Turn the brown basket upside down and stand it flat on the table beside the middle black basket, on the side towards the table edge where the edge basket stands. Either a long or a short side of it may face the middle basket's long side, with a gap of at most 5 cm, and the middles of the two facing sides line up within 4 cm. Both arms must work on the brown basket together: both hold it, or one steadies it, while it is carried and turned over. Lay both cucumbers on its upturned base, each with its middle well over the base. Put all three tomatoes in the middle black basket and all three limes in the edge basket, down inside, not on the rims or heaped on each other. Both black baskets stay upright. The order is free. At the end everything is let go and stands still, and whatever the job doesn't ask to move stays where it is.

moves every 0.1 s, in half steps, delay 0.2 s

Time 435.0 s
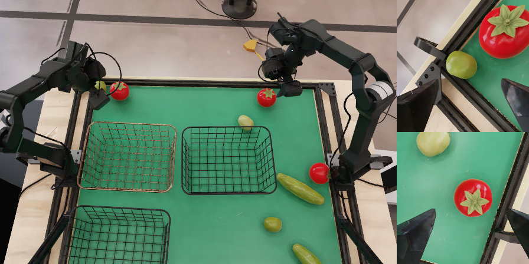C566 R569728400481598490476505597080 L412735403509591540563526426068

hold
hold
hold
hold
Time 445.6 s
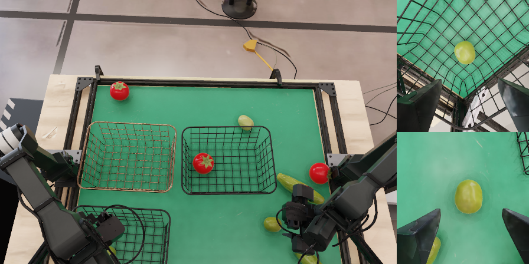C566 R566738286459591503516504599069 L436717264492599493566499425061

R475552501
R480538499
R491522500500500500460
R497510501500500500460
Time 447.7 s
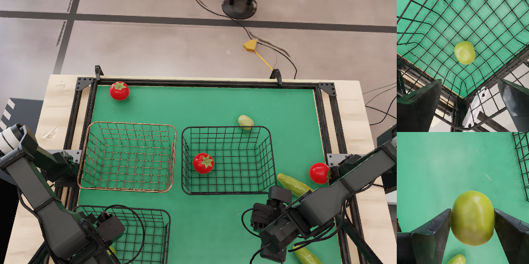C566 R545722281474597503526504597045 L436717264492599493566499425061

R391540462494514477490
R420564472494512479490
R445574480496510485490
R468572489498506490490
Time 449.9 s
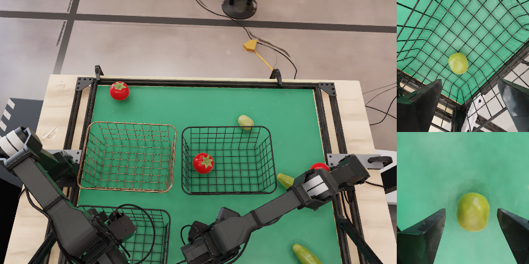C566 R517739271499600501540500592057 L446716266497600493557496418062

R582412560497480487500 L628498525507556468500
R596442572495478487511 L623502522507558468500
R602458579495476488511 L621506521507558468500
R606478583495474488515 L624516519506558470500
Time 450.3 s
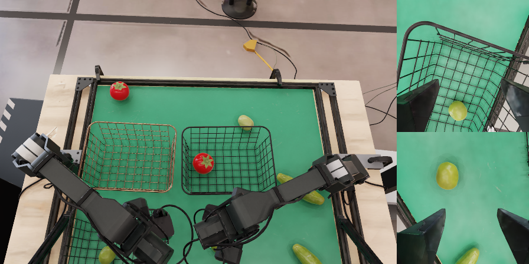C566 R530719281506600498530500596059 L472716271514599494521491403067

R608488584495474487509 L627526513506558470500
R608500584495474487508 L623552504506554470500
R610504585495474488500 L617574497505552471500
R611512583495474491500 L580580490504534482500
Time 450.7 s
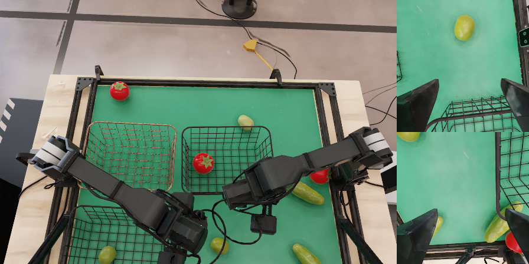C566 R550714297515599495513503599076 L497720275531594488479494402067

R609514582496474494500 L547570490502518492500
R610524581499476493500 L517540493501506498500
R611532577500476491500 L505514498
R607552568498480481500
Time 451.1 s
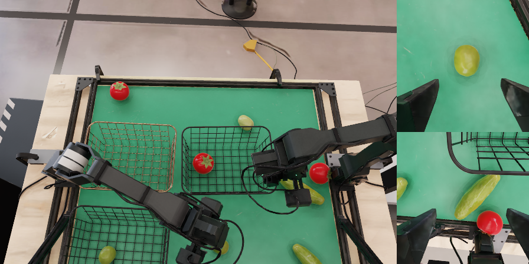C566 R573716314522597494496507600078 L512735273537591482459499409067

R603566557499480470500
R574568534500486478500
R545560513500492491500
R519534503
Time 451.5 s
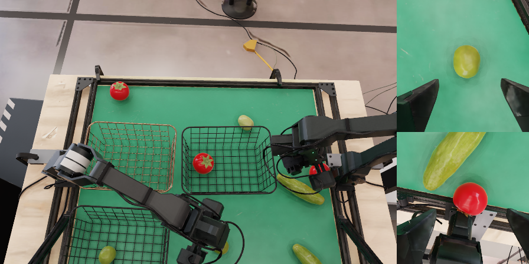C566 R593726326536593497483510598078 L512736273537591482458499409067

R504512500
hold
hold
hold
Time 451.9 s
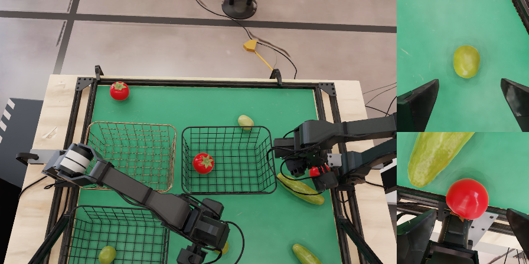C566 R597732327538592498482510598078 L512735273537591482458499409067

hold
R506506501503510499500 L516520495
R513514500507520499500 L531542491
R525530499512530499500 L536560486
R530540497513536500500 L532564485
R530554497509524500500 L526552488
R526560497503510499500 L520542492
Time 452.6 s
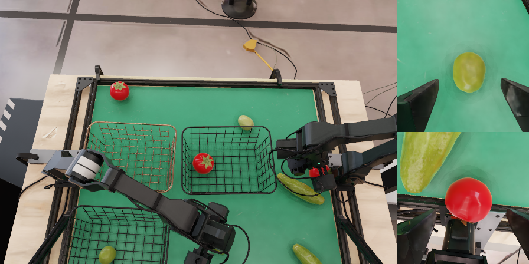C566 R601736327538592497496505600078 L517744271537591482458499409067

R521550499 L510522494500500500460
R516538499 L505508498501500498460
R507520499500500500467 L501502498500500500470
R503510499500500500467 L500502500500500500481
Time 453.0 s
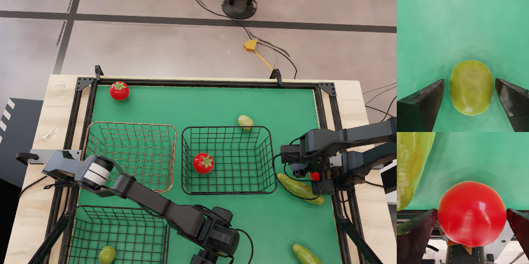C566 R606746327538592497504502600078 L520751270537591482458499409050

R502502501500500500477 L500500500500500500481
R500500500500500500477 L502500501500500500481
R503502499500500500478 L500502500
hold
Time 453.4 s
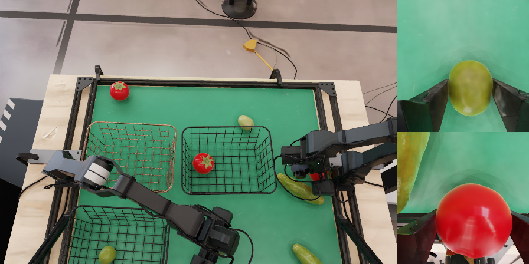C566 R606748327538592497504502600068 L520751270537591482458499409044

hold
hold
hold
hold
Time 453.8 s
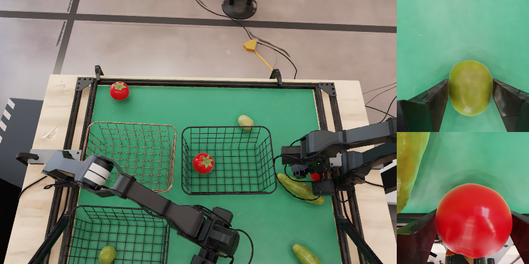C566 R606748327538592497504502600068 L520751270537591482458499409044

R498466499 L499466502
R494434499 L498430499
R473398505505508504490 L491384496500504496490
R456384507511516510490 L482364496499508493490
R427390513515524523490 L458364490496514494490
R409404518517528533490 L440372486495516491490
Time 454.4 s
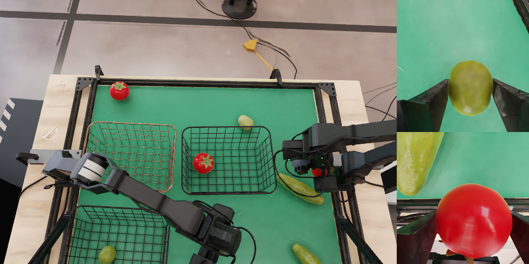C566 R602733327536593497507500600068 L519736270538591482457499410044

R387430525519532525490 L410402478495518491490
R378448527519534511490 L389426472495520491490
R372472529518536513490 L374464467495522491490
R370486530519536520490 L367490466494522490490
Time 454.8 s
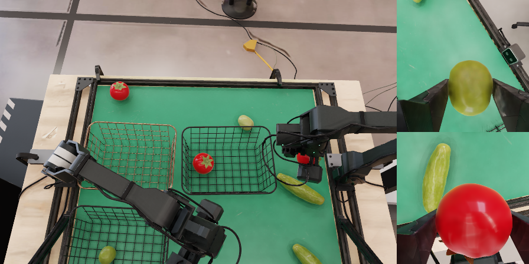C566 R583716331521598504527491596068 L506713266540588475447500415044

R369504531521536521490 L373528469495522491490
R368516533522536524490 L380550468495520488490
R382540527519532520490 L406584474495518491490
R395556524517530520490 L426602477495518491490
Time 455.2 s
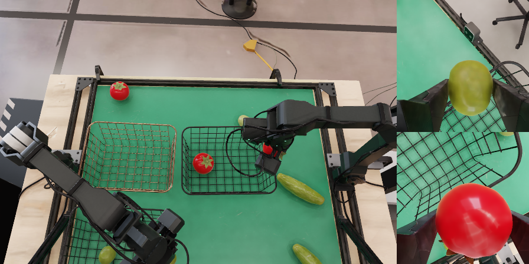C566 R557715337511598514551483584068 L480713259540585465434500424044

R422570518513524515490 L460602487496514494490
R442576514512518512490 L476598490498512495490
R467572508507512508490 L490578493498506495490
R480564504505508504490 L494566495
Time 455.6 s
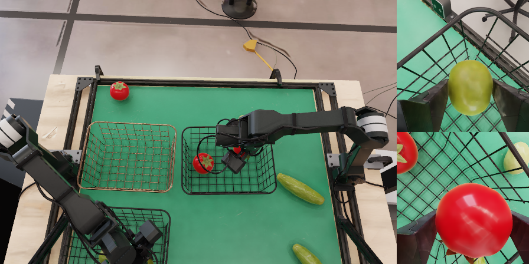C566 R538729341502597525569481570068 L467735256541581459427503432044

R490550502 L500550496
R495540502 L499544497
R497530501 L501536498
R500528500 L501530498
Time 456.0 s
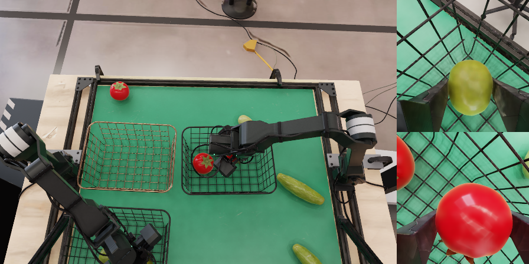C566 R535739342501596527571481567068 L465746256541581458426503433044

R499518502500500500514 L501516498498500499514
R500508500500500500512 L501506498500500500514
R500502500500500500510 L501500498500500500512
hold
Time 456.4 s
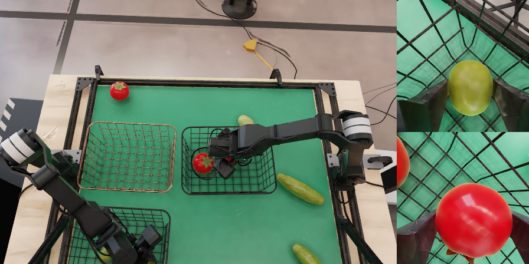C566 R535743342501596527571481567073 L465751256541581458426503433050

hold
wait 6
R500466500 L499462502
R497430501 L500426504
R472396511499490511500 L494392526496494498500
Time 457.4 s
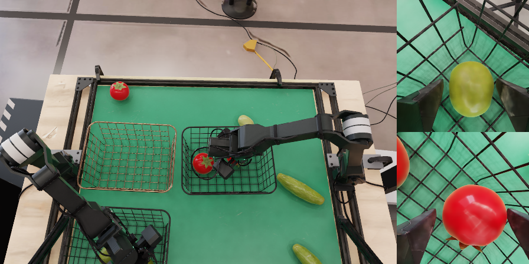C566 R535743342501596527572481567078 L465750256541581458426503433057

R449384522500480522500 L489380550494486499500
R424404532500468536474 L481394584493480501500
R412432535499462542474 L475412606491476500500
R406460536499458547466 L471440624492474498489
